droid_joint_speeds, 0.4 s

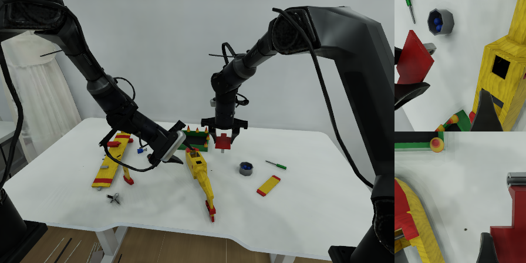R joints 31 132 -89 -13 43 43, 413 -83 122, 22 -3 -98, -4 -100 2, 49. L joints -26 117 -45 61 -29 52, 309 33 128, 26 -64 -72, -47 57 -68, 46. Camera -175 -57 511, 85 9 -52, 11 -99 0

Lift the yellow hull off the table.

[-0.06, 0.02, 0.05, 0.00, -0.09, -0.06, 0.95, -0.03, 0.16, -0.02, 0.11, -0.14, 0.03, 0.54]
